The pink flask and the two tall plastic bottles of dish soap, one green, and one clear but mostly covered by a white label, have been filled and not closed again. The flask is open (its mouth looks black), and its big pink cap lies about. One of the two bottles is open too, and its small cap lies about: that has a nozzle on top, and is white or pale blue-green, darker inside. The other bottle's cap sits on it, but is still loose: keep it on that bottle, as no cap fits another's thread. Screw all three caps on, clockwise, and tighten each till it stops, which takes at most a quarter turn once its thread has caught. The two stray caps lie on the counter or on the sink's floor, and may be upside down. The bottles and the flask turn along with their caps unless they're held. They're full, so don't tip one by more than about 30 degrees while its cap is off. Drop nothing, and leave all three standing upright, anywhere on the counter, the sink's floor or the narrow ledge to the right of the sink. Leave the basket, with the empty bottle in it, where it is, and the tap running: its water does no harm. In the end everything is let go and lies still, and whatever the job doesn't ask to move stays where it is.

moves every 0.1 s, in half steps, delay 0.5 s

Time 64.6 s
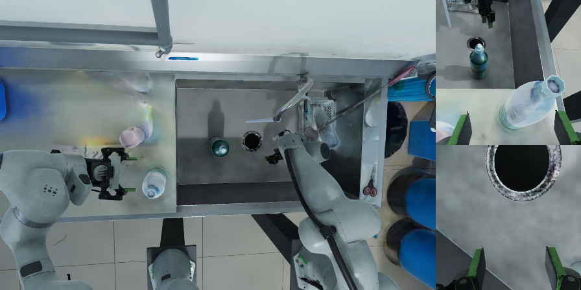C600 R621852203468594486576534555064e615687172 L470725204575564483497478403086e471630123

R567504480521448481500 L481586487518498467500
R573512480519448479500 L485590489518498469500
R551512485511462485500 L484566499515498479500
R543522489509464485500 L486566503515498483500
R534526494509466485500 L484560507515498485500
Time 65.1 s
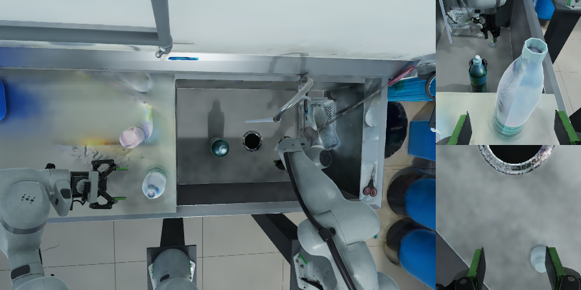C600 R633853200483598492557516581064e614687171 L464738196588547488495484401086e459636124

R532528498509464483500 L482560507515500487500
R524526505507472486500 L479548509513500491500
R513520513507480490500 L481546509511500491500
R507514516506488494500e457530479 L483542509510500493500
R505508518504490498500e457524479 L486540505512502493500e454546495
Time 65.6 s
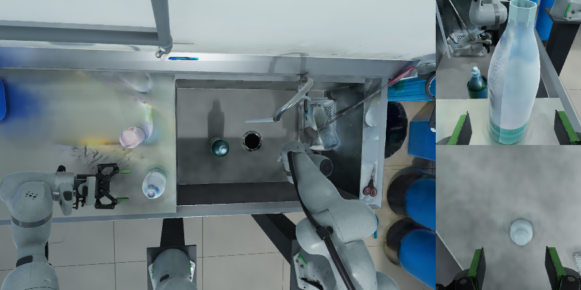C600 R643855196494600497537505593064e613689171 L465751192594532490493490401086e447645127

R501506518504492498500 L486538505512502493500e454546491
R497506516504494500500 L484536503512502495500
R495506512 L484536505512502495500
R498506508 L484536505512502497500
R500506504e477514487 L486536505510502497500
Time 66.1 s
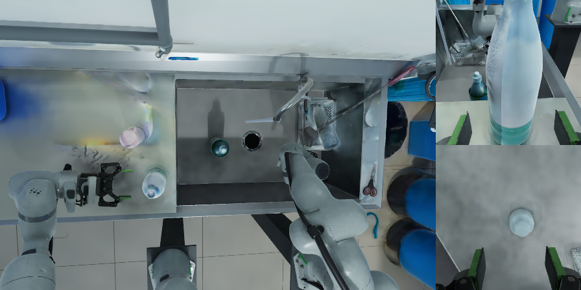C600 R647857195500600498528501596064e609693170 L467757192596525491493493401086e441651129

R502502502e481510489 L484530505510502499500e465538488
L482524505510502501500e471532486
L480520507508502500500
R498498496 L480516507508500502500
L480516507506500504500
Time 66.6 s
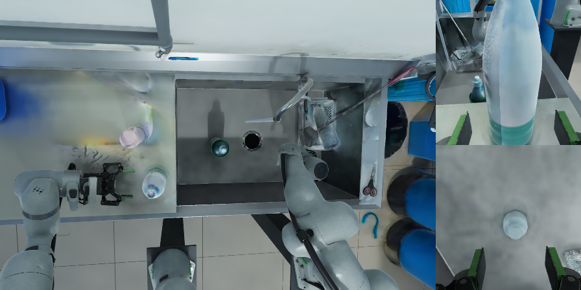C600 R646858197500600500526500597064e604695167 L468760191598520491492496400086e437656128

L482516507506500504500
L484514505
L490510503
L496508502
L500504502
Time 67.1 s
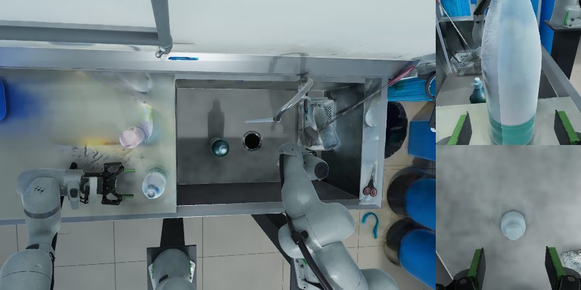C600 R646858197500600500525499597064e602696166 L467762191598519491491498400086e434658127

hold
hold
hold
hold
hold
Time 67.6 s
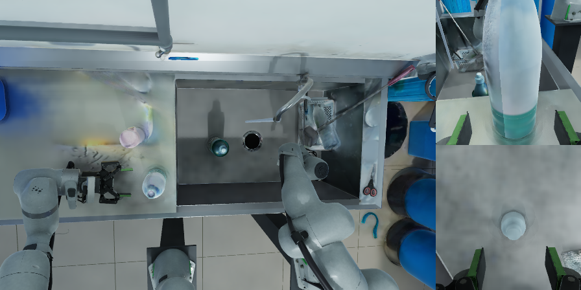C600 R646858197500600500526499597064e602696166 L465764192598521492492500400086e433660127

hold
hold
hold
R498526502
R498554502
R498582504
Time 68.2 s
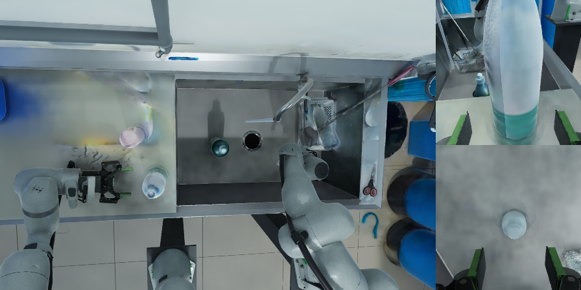C600 R646858197500600500526500597064e602698166 L465764192598520492492500400086e433660127

R500604506
R502604508e494608496
R504594508e496598494
R505572510
R503550512
R501532516
R499520514
R499516514
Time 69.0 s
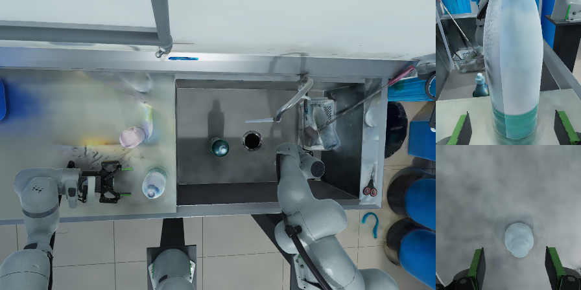C600 R646869195499600499526501597064e602706166 L465764192598520492492500400086e433660127

R501514510
R502514508502500498460
R502514506502500498460
R504512504500500498460
R504510502500500498460 L502500496
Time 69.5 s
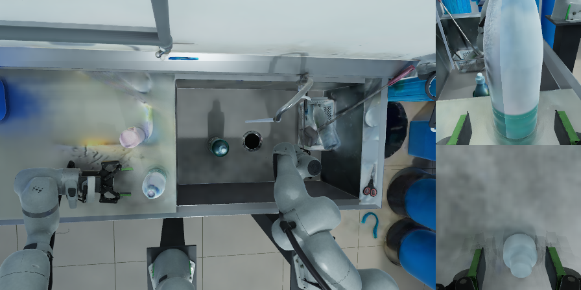C600 R646874196500600499526501597064e602712166 L465764192598521492492500400086e433660127

R504504500500500498466 L502500496
R504504500500500500466 L502500496
R504504500500500500466
R504504500
R502504500
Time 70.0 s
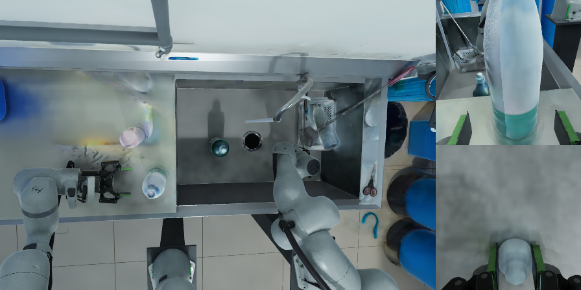C600 R646875197500600500526500597035e602713165 L465763192597521492491500400086e433660127

R502504500
R502504500
R502482500
R502460500
R476426503500496500490
R448390505500494500490e460394474
